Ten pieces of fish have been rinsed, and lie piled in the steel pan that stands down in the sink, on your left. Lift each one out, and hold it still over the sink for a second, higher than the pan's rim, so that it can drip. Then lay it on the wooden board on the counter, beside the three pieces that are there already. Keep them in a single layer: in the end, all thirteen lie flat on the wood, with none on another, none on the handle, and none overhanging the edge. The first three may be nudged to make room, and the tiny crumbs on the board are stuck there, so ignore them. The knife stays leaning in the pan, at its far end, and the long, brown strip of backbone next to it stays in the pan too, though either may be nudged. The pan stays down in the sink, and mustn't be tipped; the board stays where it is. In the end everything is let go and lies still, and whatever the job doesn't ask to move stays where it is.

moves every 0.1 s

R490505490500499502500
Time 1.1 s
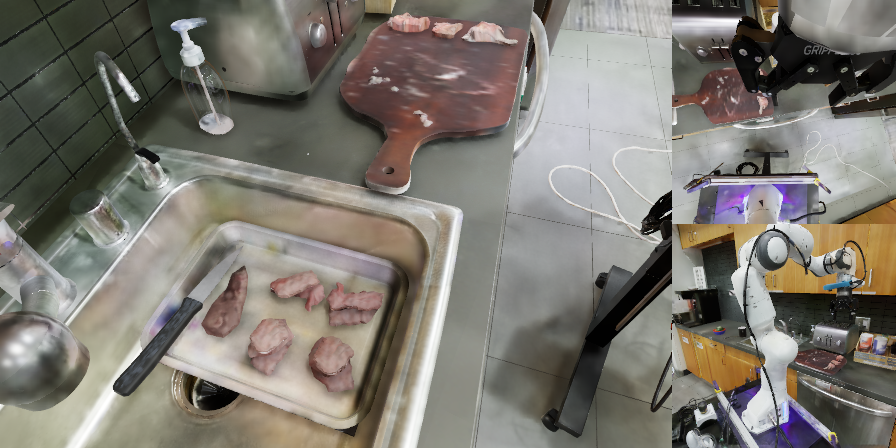C551 R589519450526597501449514415087e669445381

R480510480501498503500
R474512475501498504500
R469514469501499505500
R467515466501499506500
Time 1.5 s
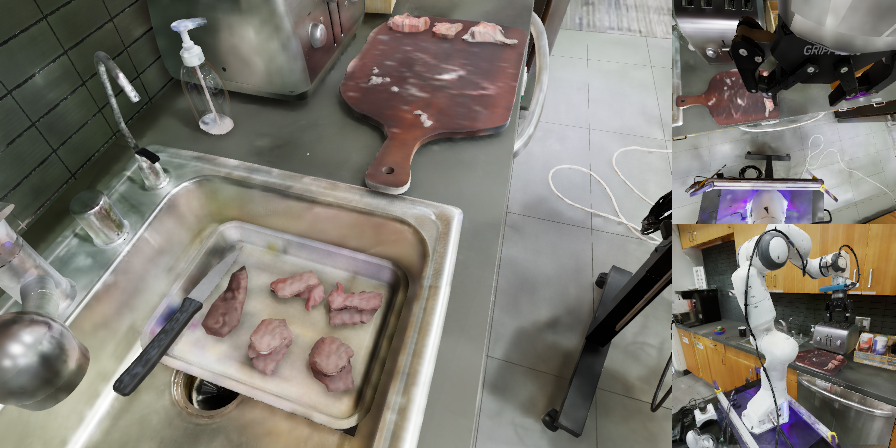C551 R583522444523597503452514413087e669445381

R466516465501499507500
R465517465501499507500
R466517465500499507500
R466517465500499507500
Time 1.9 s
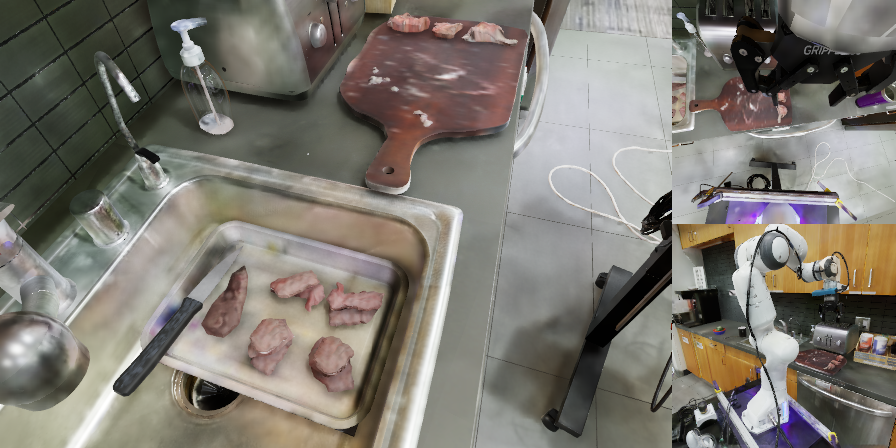C551 R573527434517598504454512412087e669445380

R465517465500499506500
R465517465500499506500
R464517464500499506500
R464517465500499506500
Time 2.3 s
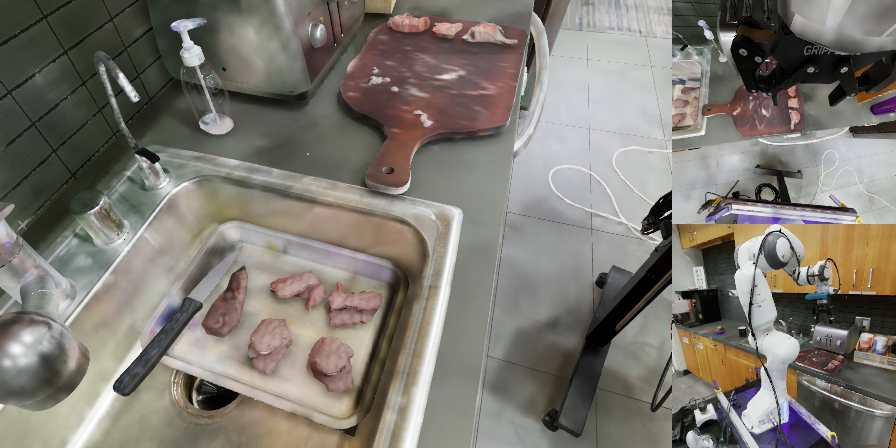C551 R563531424512599505456510411087e667445380

R464517465500499507500
R464517465500500507500
R465517465500500506500
R465517464500499506500
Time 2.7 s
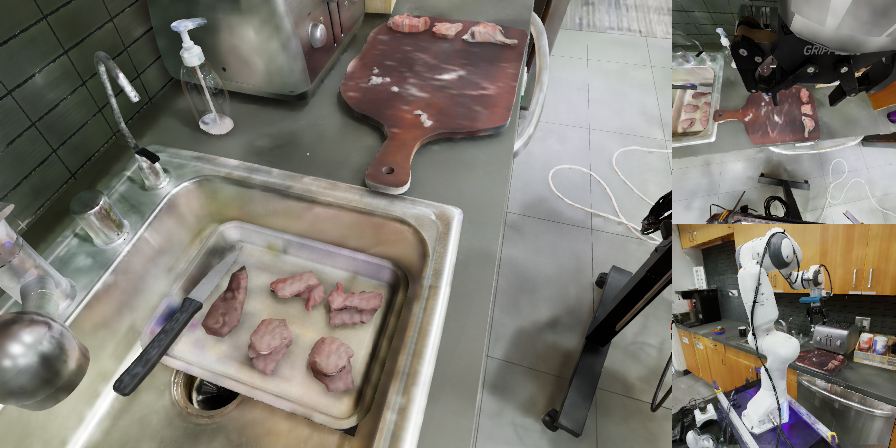C551 R553536414505600506457508410087e663445381

R464517464500499506500
R464517464500499506500
R464517464500499506500
R464517465500499506500
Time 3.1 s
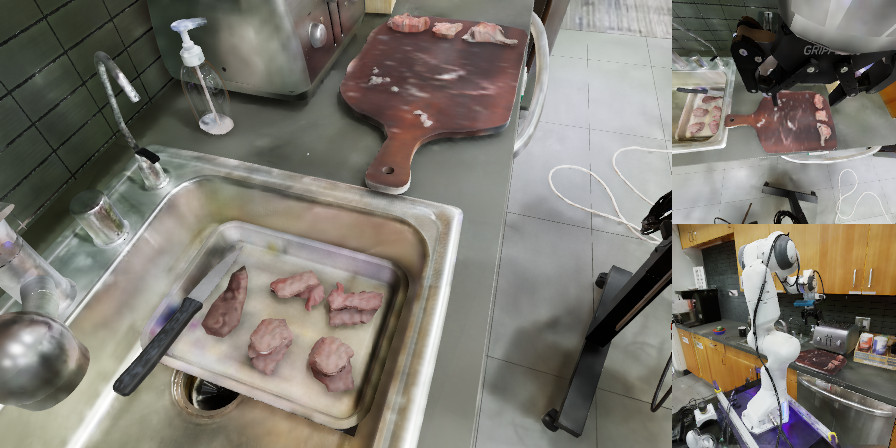C551 R543541403499600507460507409087e658445382

R463516466500499506500
R463516466500499506500
R462515467500499506500
R461514468501499506500
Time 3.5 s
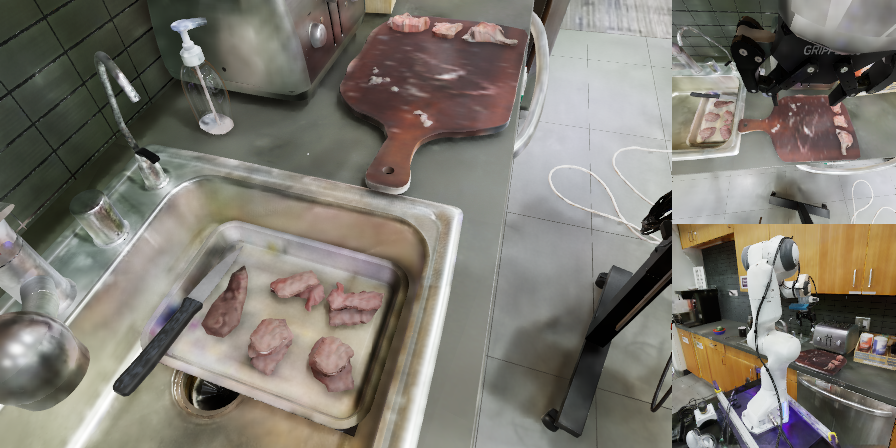C551 R534546392493600506461503408087e653445382

R460514469502499505500
R459514469502498505500
R459515469502498505500
R458515469502498506500
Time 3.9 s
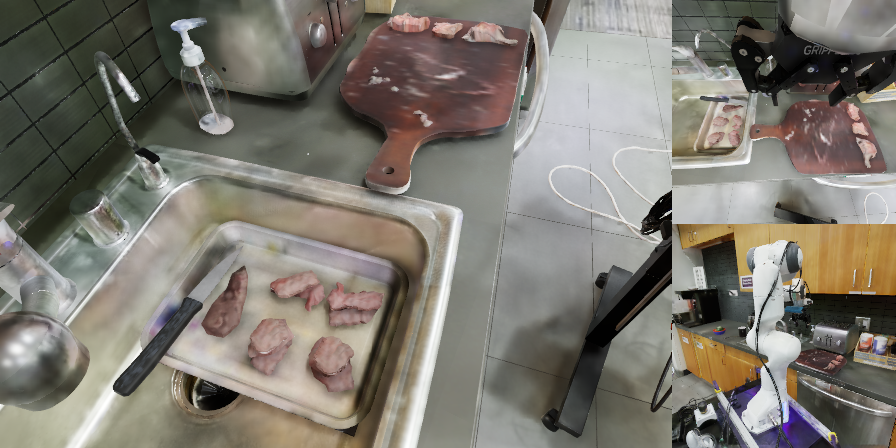C551 R524551382488599507464502407087e645447384

R458516469502498506500
R458516468501498506500
R459515469501498505500
R462513472501499505500
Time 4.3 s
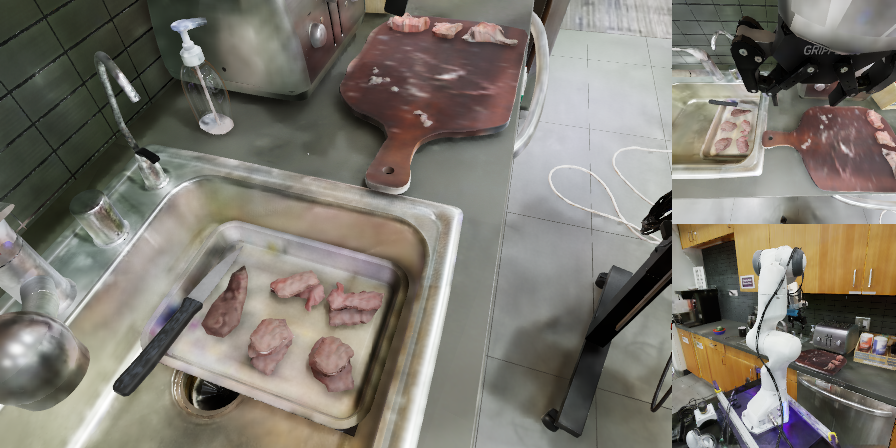C551 R515556373482598507466501406087e637449385

R472508481501500503500
R475507484501500503500
R478505487501500503500
R478504487501500503500
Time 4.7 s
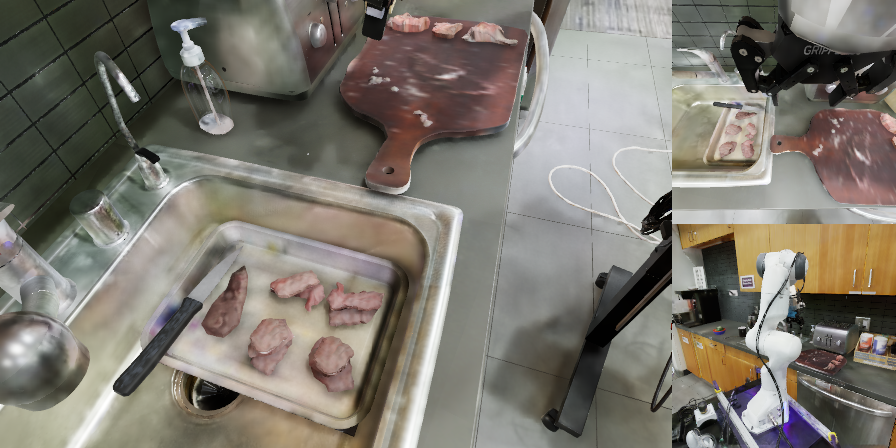C551 R509559368480598507467500406087e631452386

R480504487501500503500
R483503490501500503500
R485503492
R486502493
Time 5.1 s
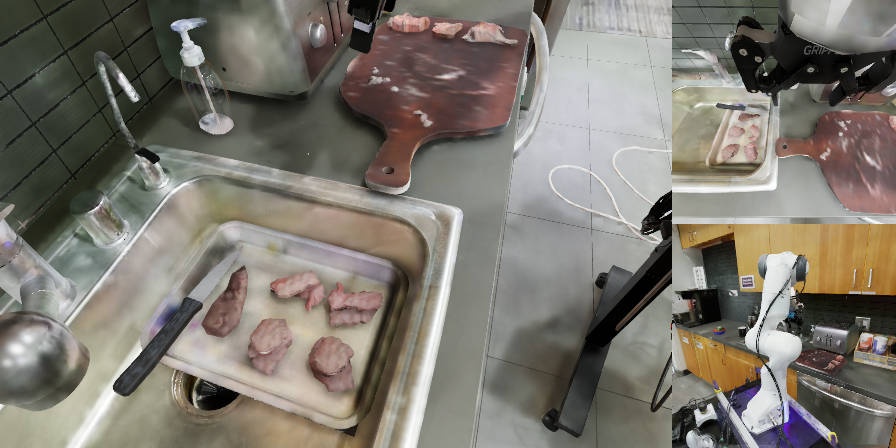C551 R506560365478597507468500405087e628453386

R487502493501500502500
R486502493
R487502493502500502500
R489501495
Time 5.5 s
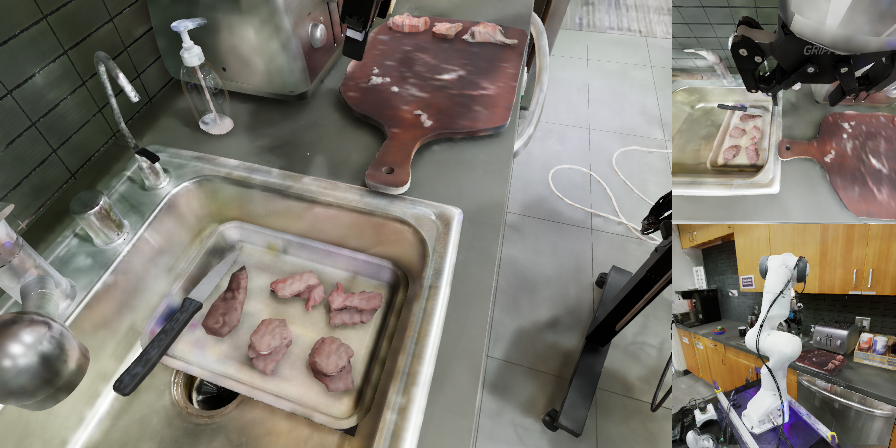C551 R504561363477597507468500405087e626454386

R491500496
R492499498
R493498500
R494498501
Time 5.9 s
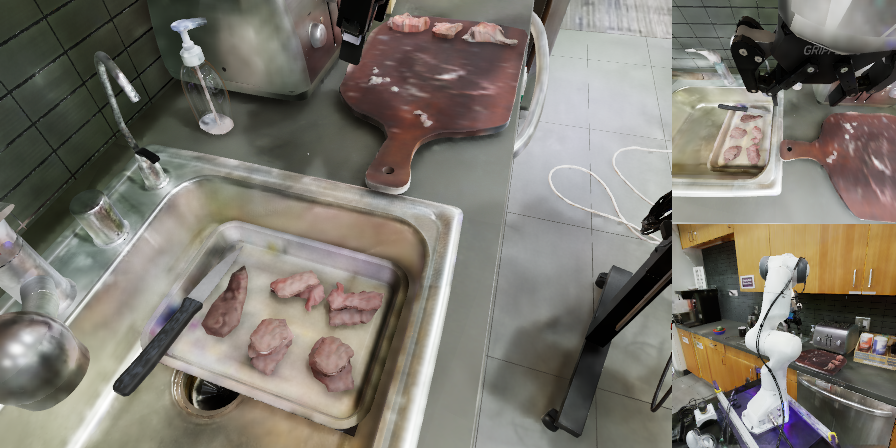C551 R503561362477597508468500405087e625454386

R494499501
R495499500
R497500500
hold
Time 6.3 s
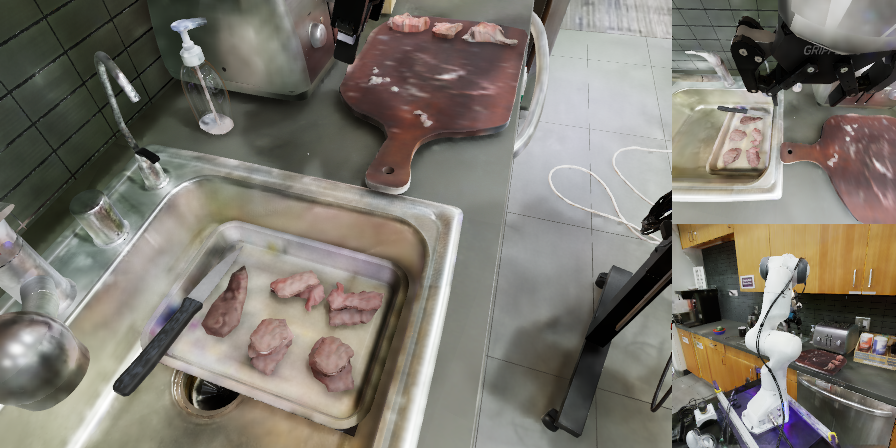C551 R502561362476597509468500405087e624455386

hold
hold
hold
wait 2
R496507488499497500482
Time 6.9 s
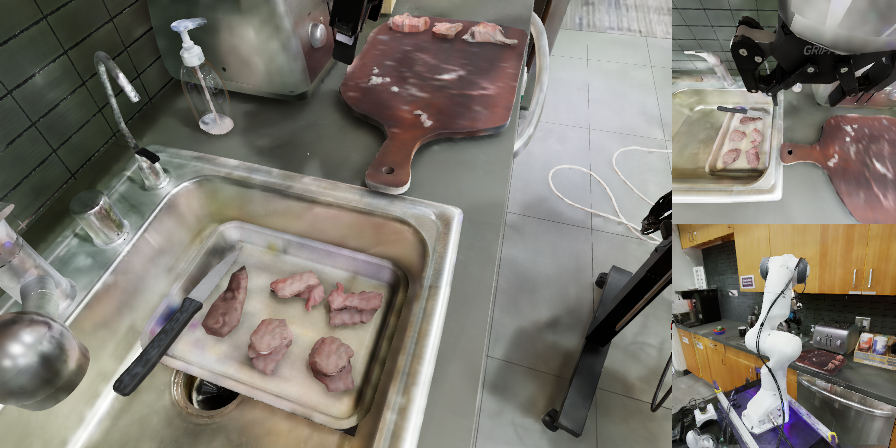C551 R502561362476597509468501405086e623455386

R491514476499494500482
R488519469499492500485
R484523463498491499495
R481525461498491499500
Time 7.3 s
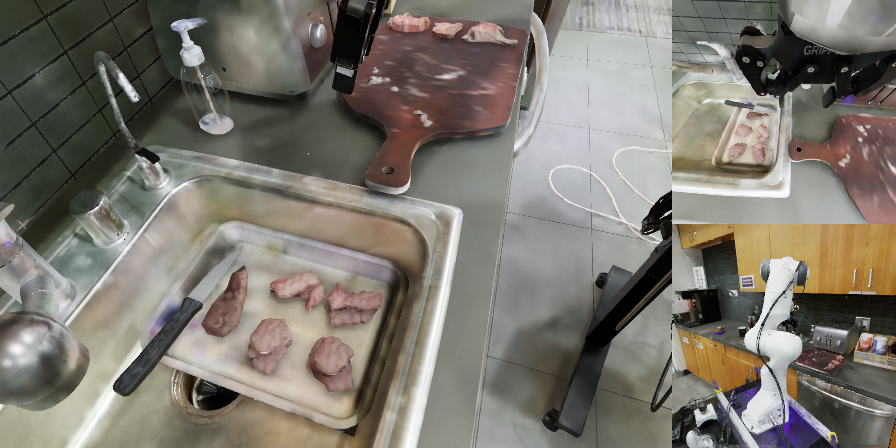C551 R500566354476597507474501403069e619458385

R478526460498490500500
R481519470498492500500
R481519469498492500500
R481519467498491500500
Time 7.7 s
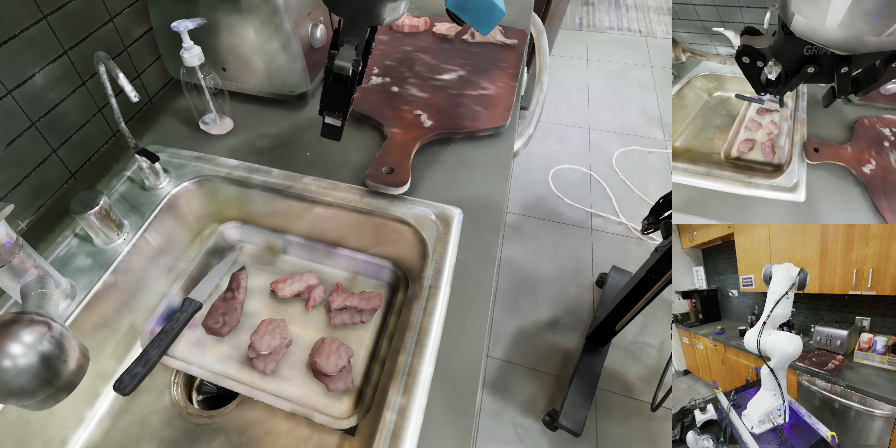C551 R496572344477597505481500402069e612463383

R479521462498490500500
R483517469498491500500
R482520469498491499500
R481521469498490499500
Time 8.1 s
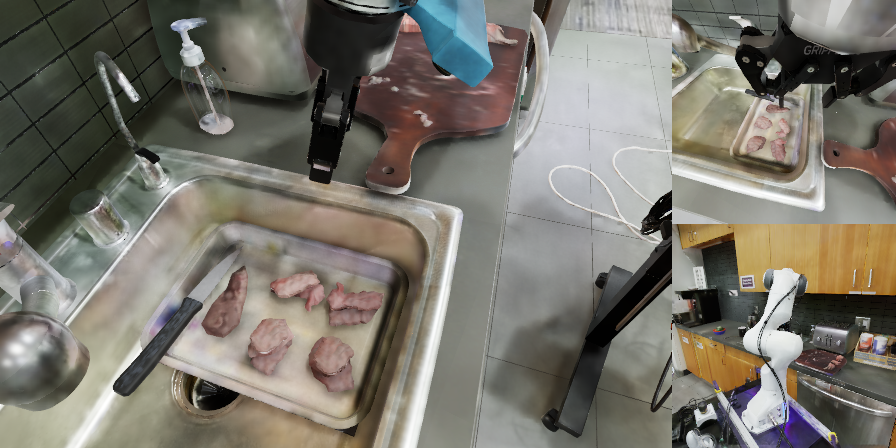C551 R492578335477597502488500401069e606469381

R478524465498489499500
R482519472498491499500
R481522472498490499500
R480525473499490499500
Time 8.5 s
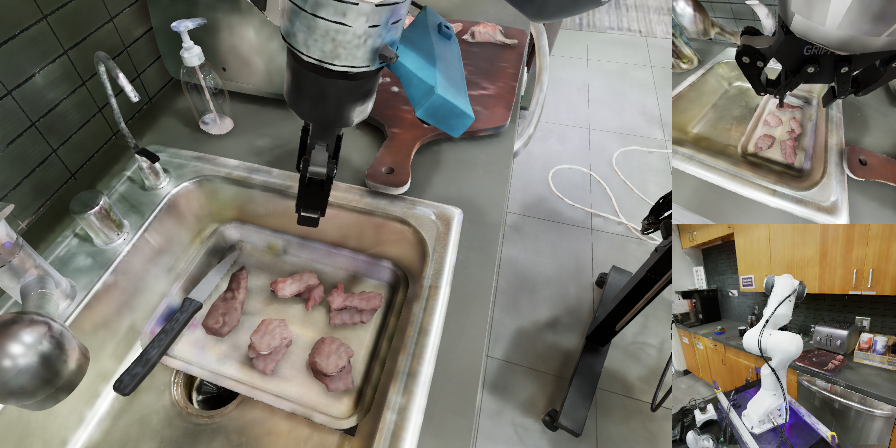C551 R488585326477597499495498400069e600476378

R478528470499489499500
R482522476499491499500
R481526477499491499500
R480527480499490499500
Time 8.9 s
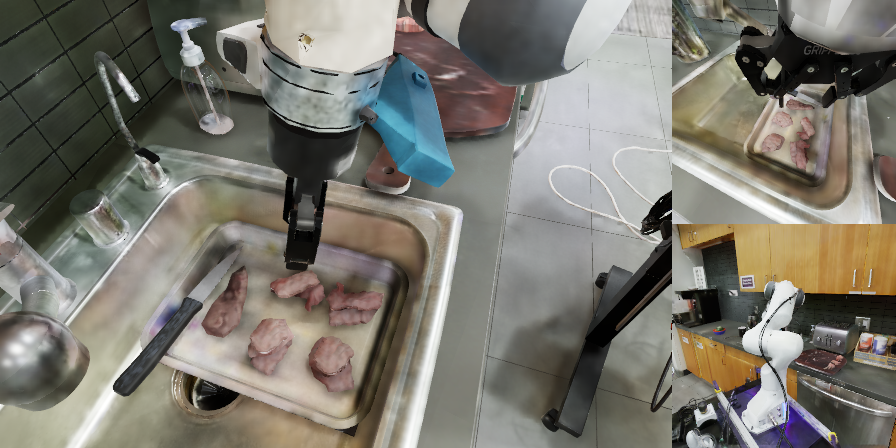C551 R484593318478597497503497400069e594485375

R479527481499490499500
R483520486500492499500
R484519489500493499500
R486516491500494499500
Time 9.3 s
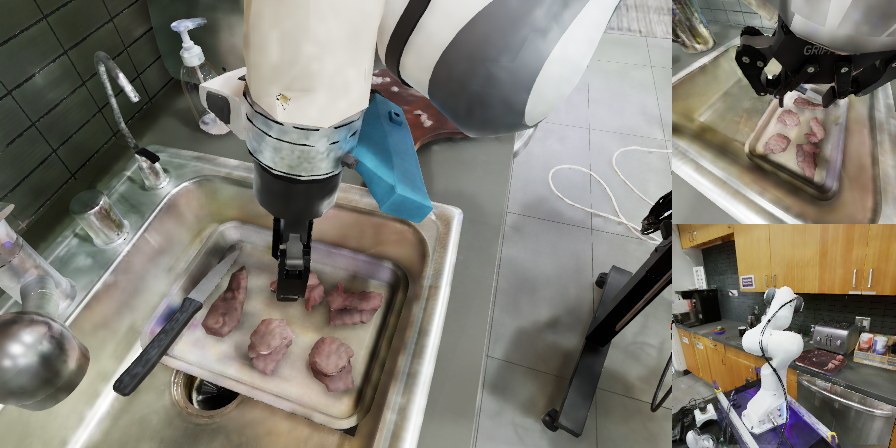C551 R481600314479598495509497400069e590493372

R486514492500494499500
R488513493500494499500
R489510494500495499500
R491508496500495499500
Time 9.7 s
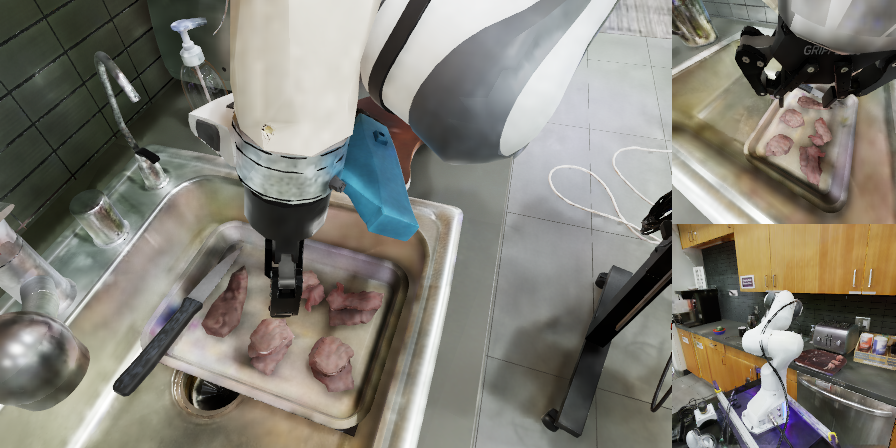C551 R478604312479598494513496401069e588498371

R492507497500496499500
R492506497500496499500
R492506497499496499500
R493506497499496499500
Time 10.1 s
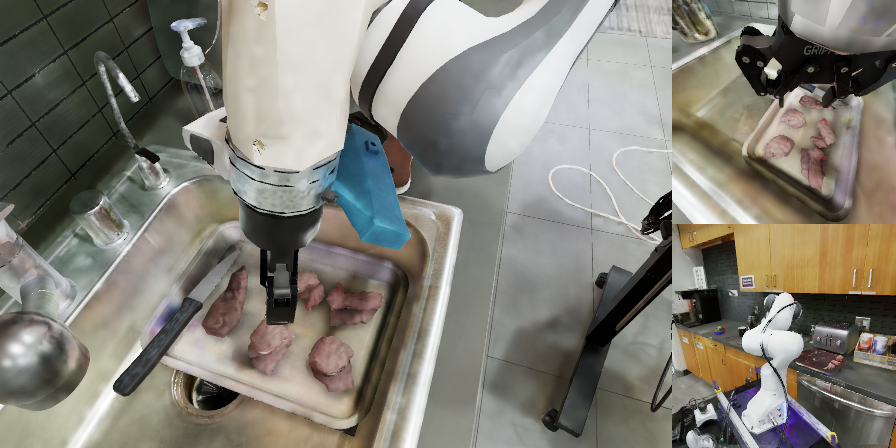C551 R477607311480598493514496401069e587502370

R495503497499496499500
R496501498500497499500
R497499498
R498497499
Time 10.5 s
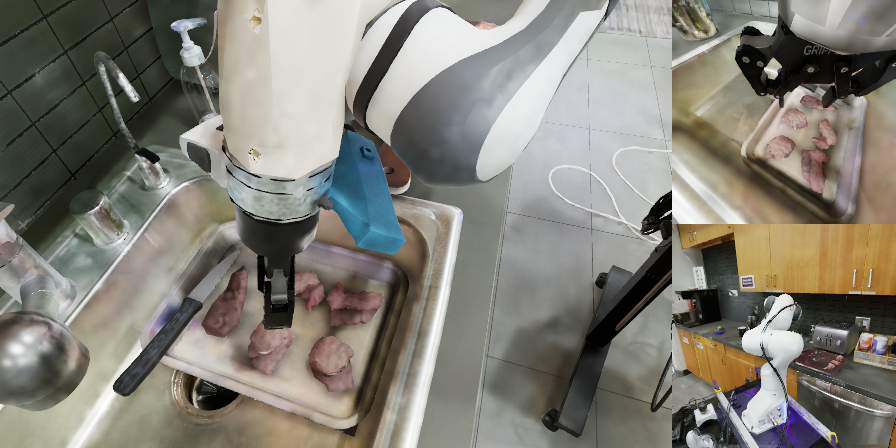C551 R476608310480598493515496401069e586504369

R498497499
R499497500
R499498500
hold
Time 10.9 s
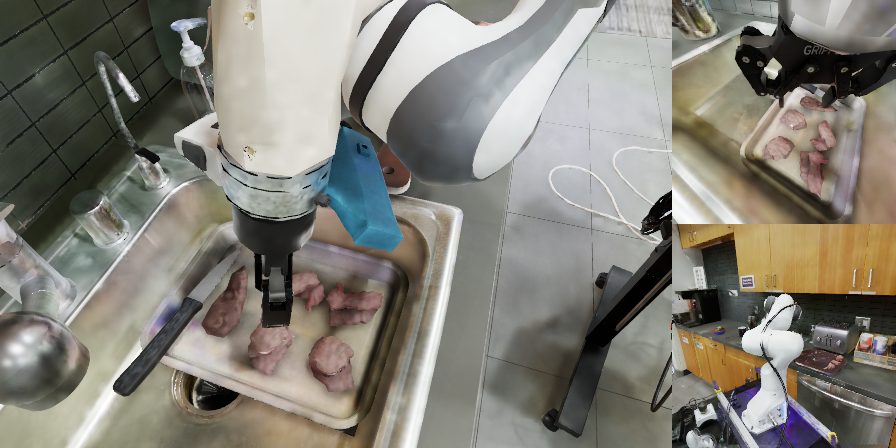C551 R475607311480598494517497401069e586504369

hold
R501500498
R502500498
R502500498
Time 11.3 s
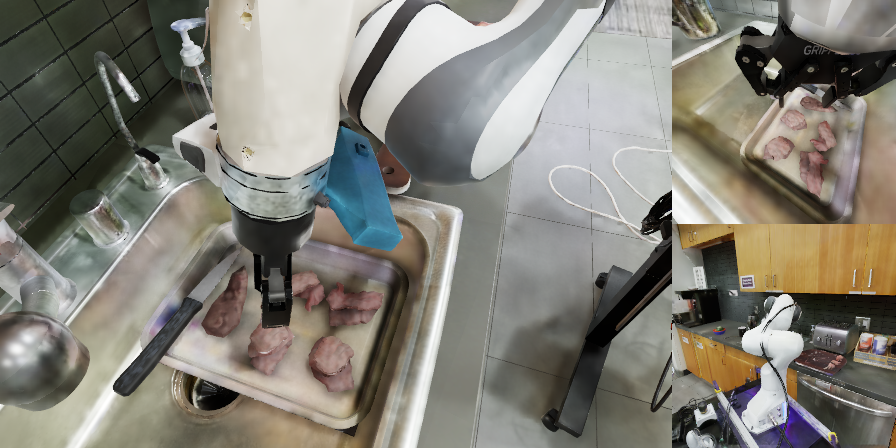C551 R475607310480598494518497402069e586504369

hold
hold
hold
hold
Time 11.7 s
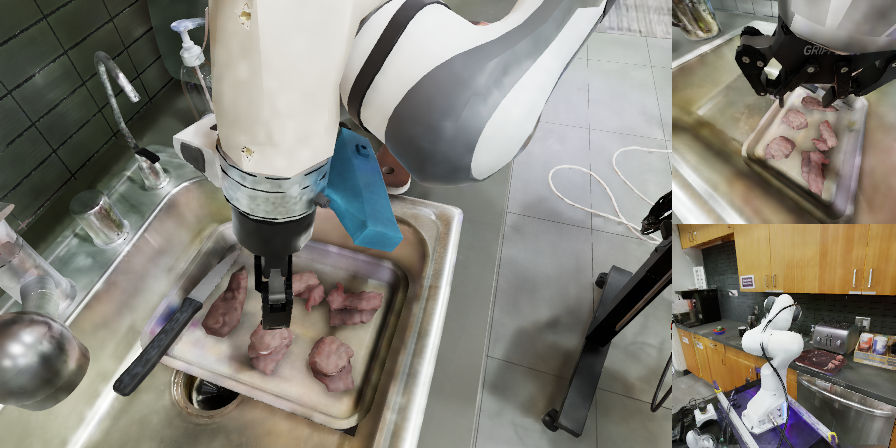C551 R475607310480598493517496402069e586505369

hold
R497514499499500501500
R494529497
R492532497498500502500
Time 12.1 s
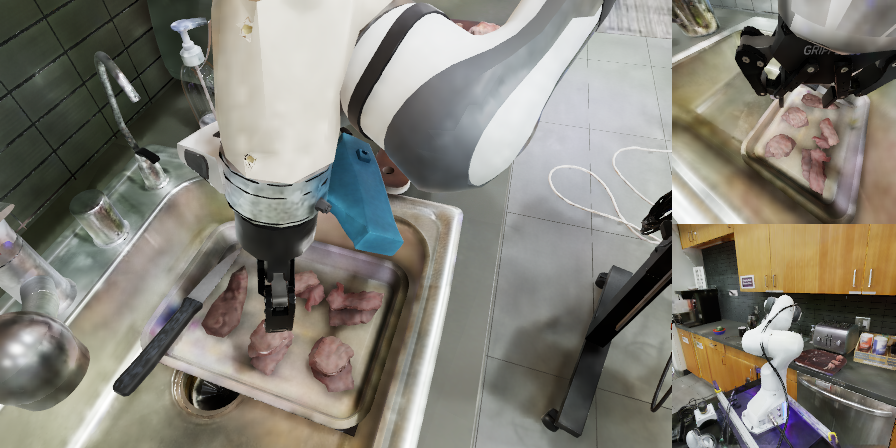C551 R476611310482598493517496402069e586507369

R487540495498500504500
R483543493498500505500
R484533493499500505500
R483530493500500505500
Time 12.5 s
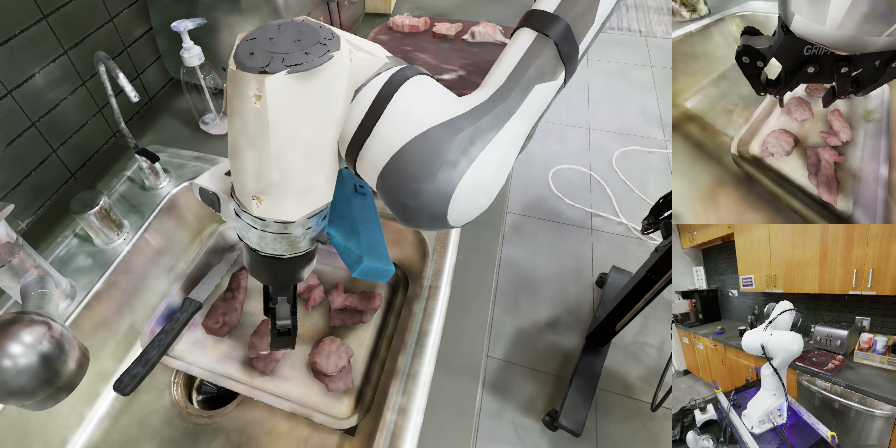C551 R475622309482598490517493402069e584515368

R483526493501500505500
R484520494501499505500
R486516495501499504500
R488509496501500504500
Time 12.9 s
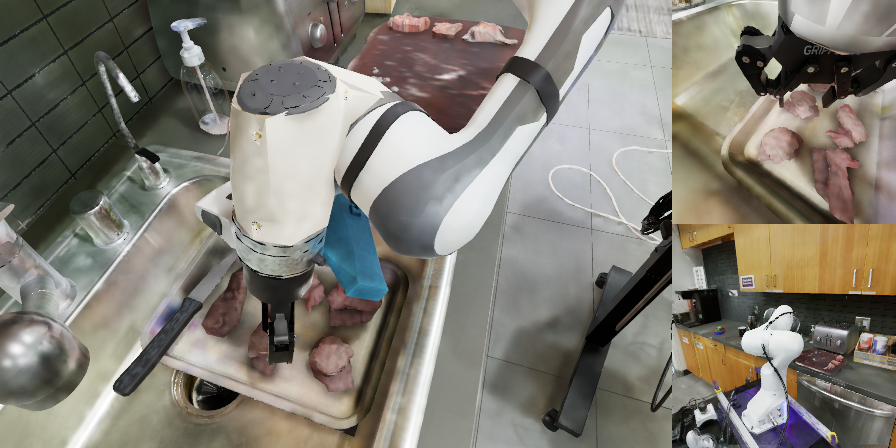C551 R473628308481598490517493402069e584523366

R490504498501500504500
R492501498501500503500
R493499498502500503500
R494499498502500503500
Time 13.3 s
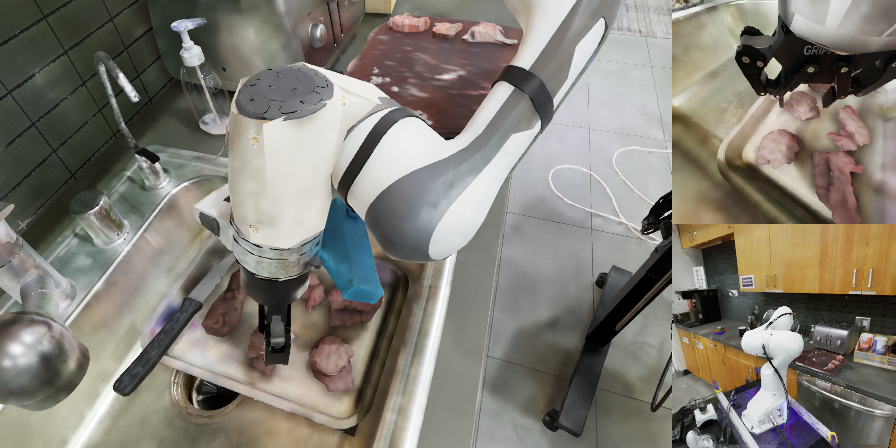C551 R472629308480597490517493402069e584525365

R495500498502499503500
R496501498501500502460
R497501499501500502460
R497501500500500501460
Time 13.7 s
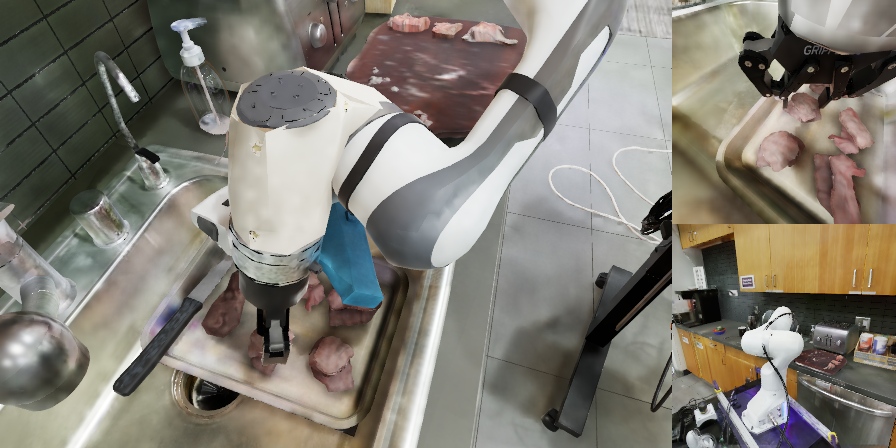C551 R471629308478597491518495402052e584525364

R498501500500501501460
R499500500499501501460
R500501500499501500460
R501501500499501500460
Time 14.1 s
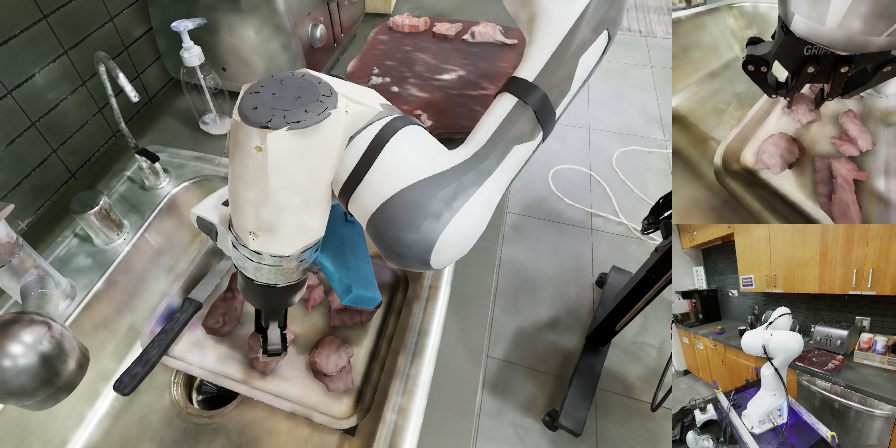C551 R470629307477597491518495402043e584526364

R501500500500501500460
hold
hold
hold
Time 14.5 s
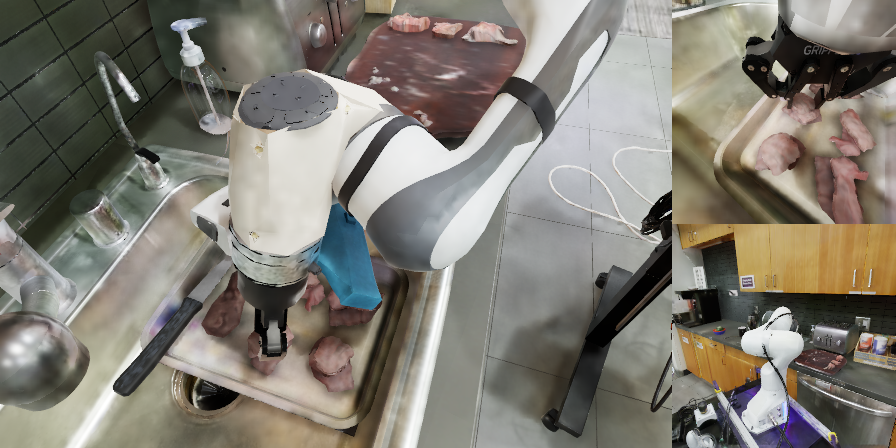C551 R470629307477597491517495402043e584526364

hold
R502489500
R502479500
R503461503
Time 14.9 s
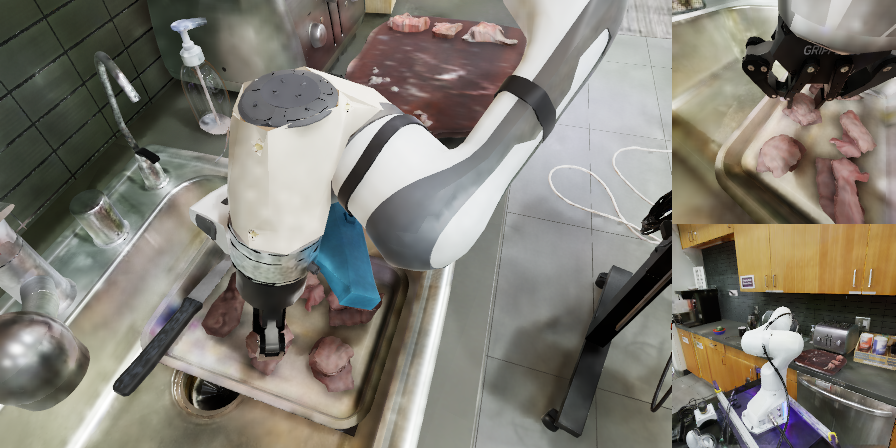C551 R470628307476597491517494402043e585524364

R506445505
R514436516
R523434527501499497490
R534441540501499496490
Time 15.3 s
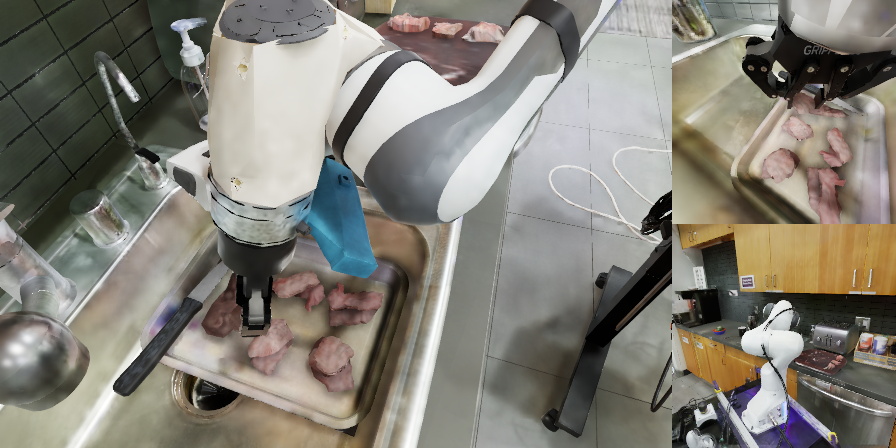C551 R468612310474596491516495401043e585512367

R542448549501499496490
R548455553501498496490
R552458553501498497490
R552462548501497497490
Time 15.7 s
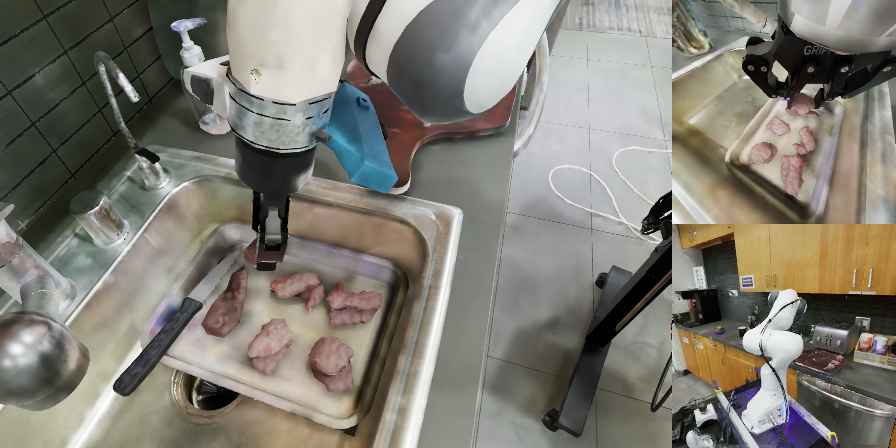C551 R474600324475596491514495401043e589494378

R551463543501497498490
R542472528501496498490
R532481515501496498490
R524488504501495498490
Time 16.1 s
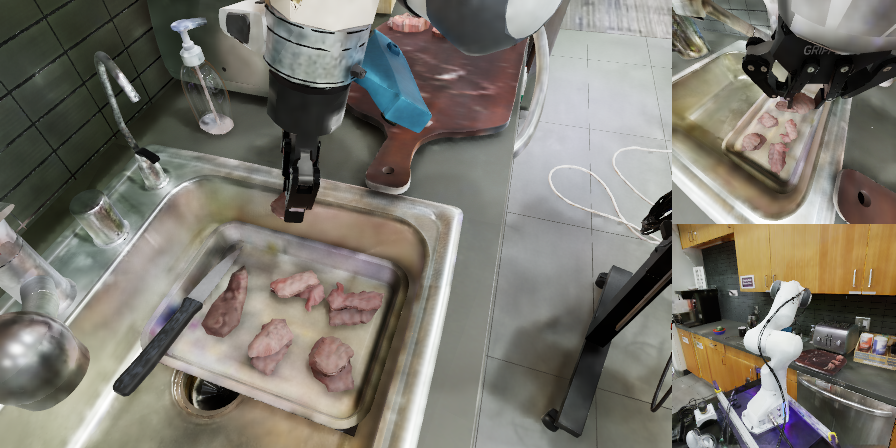C551 R482594334476597492513495401043e595482384

R517492498500495499490
R513493497500495499490
R510493498500496500490
R508493499500497500490
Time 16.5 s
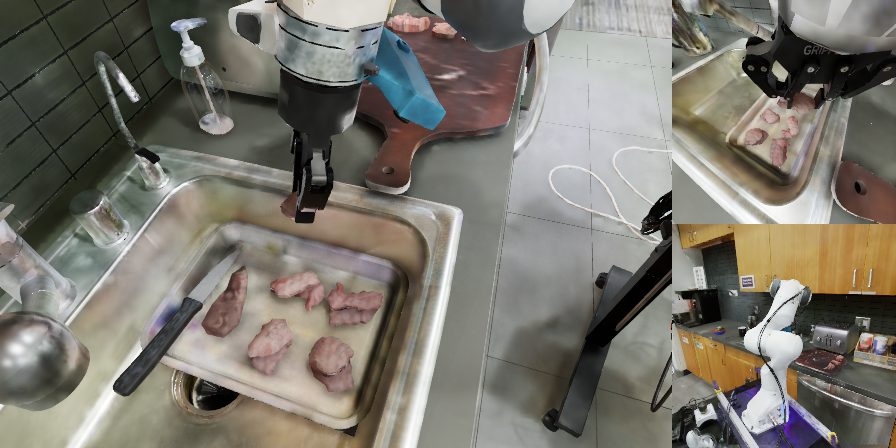C551 R485593333477597492516495401043e596480384

R505493500
R503496501
hold
hold
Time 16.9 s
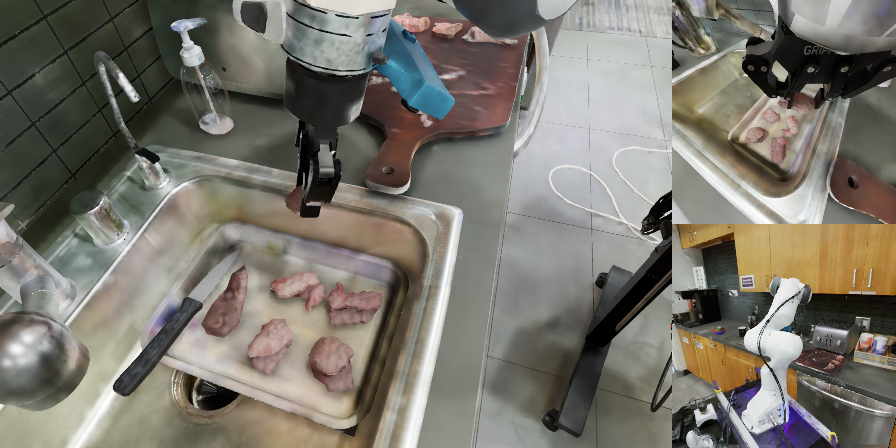C551 R486592334477597491517495402043e597479385

R499502499
R498502499
R498501499
R498501499
R498501499
R498501499
R498501499
R498501499
R498501499
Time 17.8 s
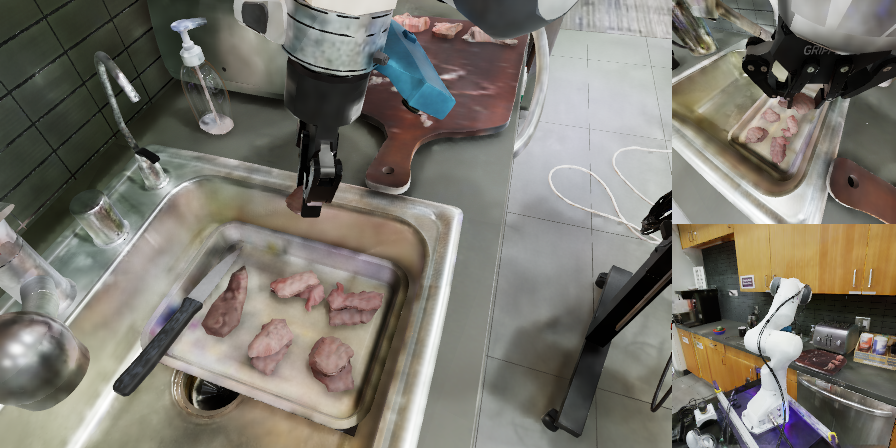C551 R486592334477597491517495402043e597478385

R498501499
R498501499
R498501499
R498501499
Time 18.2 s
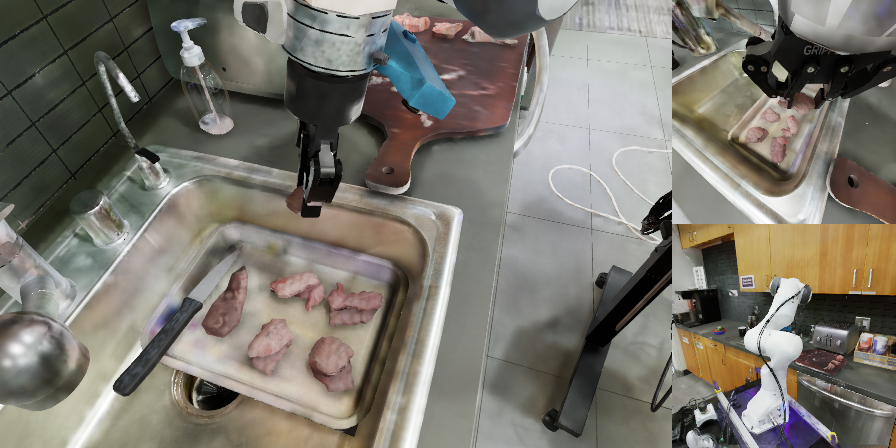C551 R486592334477597491517495402043e597479385

R498501499
R498501499
R498501499
hold
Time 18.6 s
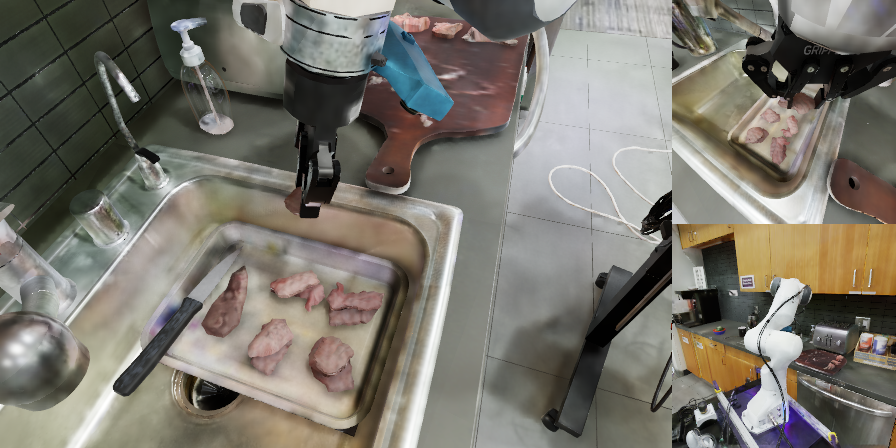C551 R486592334477597491517495402043e597479385

hold
hold
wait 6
R505499515
R509498530501502500490
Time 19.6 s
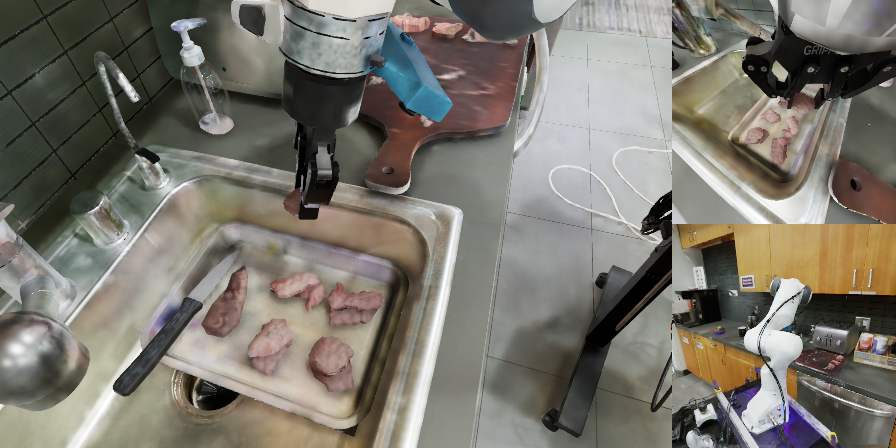C551 R486592334477597491517495402043e597479385

R512497537
R517496547501503500490
R521493551502503500490
R525491553502503501490
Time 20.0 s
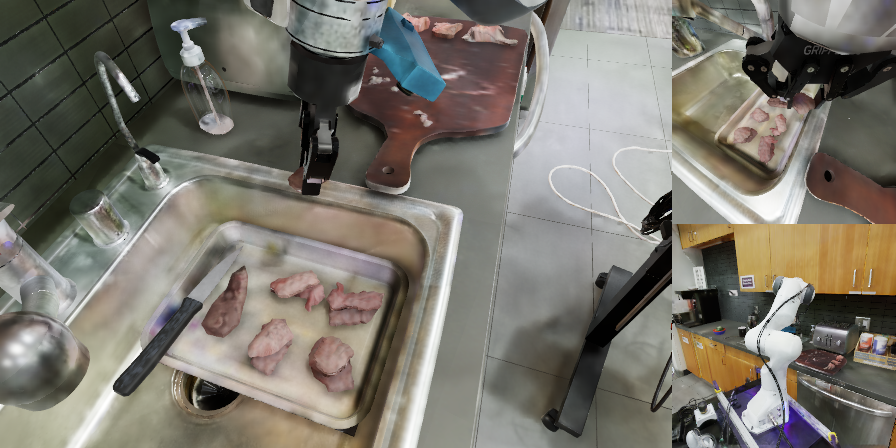C551 R486593345477597492512495401043e599477389

R523490541
R524490541
R526491542502501500490
R527491548502502500490
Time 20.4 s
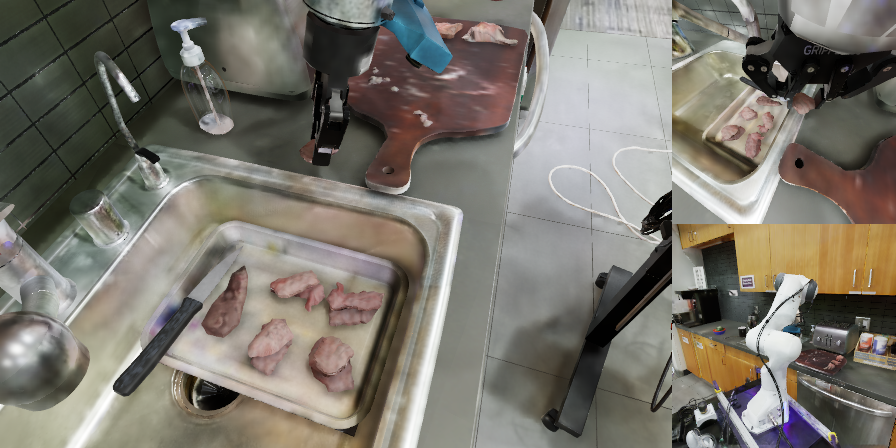C551 R489592356476597494509496401043e602473393

R524492539
R524492541502501501490
R525491542502501501490
R526491548502501501490
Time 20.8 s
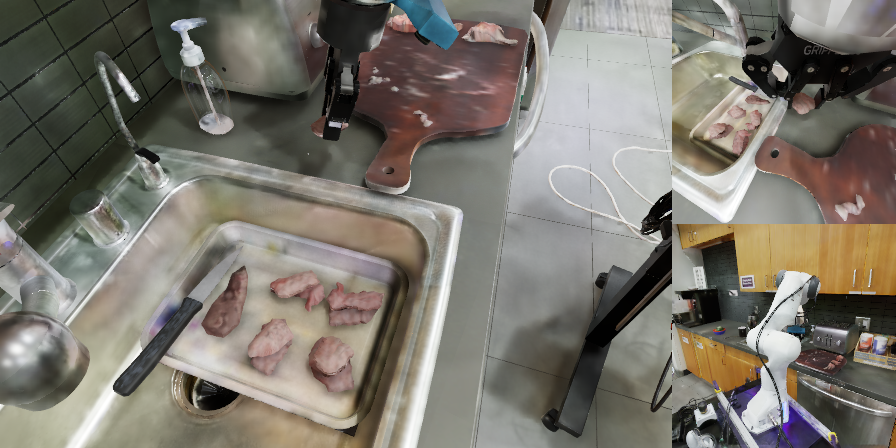C551 R493591368475597495506497400043e606470396

R523492539
R524492541502501500490
R525492541502501500490
R526491546502502500490
